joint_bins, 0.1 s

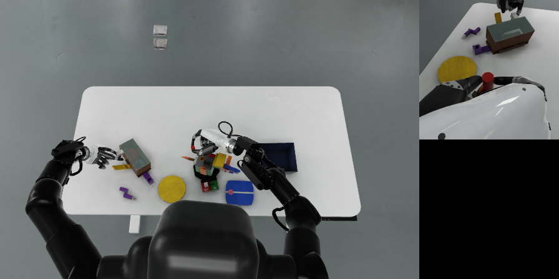R joints 39 -6 49 68 -93 25 -9, 446 35 146, -21 85 -49, 97 23 -1, 13, tips -19 119 200, -20 160 220, -32 110 174, -53 115 167, -72 125 156. L joints -66 36 21 -40 0 -29 22, 438 326 84, 4 -86 -50, 55 44 -71, 45, tips 30 109 190, 32 188 200, 39 126 149, 60 131 142, 82 135 135. Camera 15 -40 1221, 40 1 -92, -2 -100 -2

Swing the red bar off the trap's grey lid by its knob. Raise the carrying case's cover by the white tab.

129 128 127 128 129 128 128 0 128 128 128 128 128 128 128 128 128 128 128 128 128 128 128 125 129 127 125 127 129 131 153 128 128 128 128 128 128 128 128 128 128 128 128 128 128 128
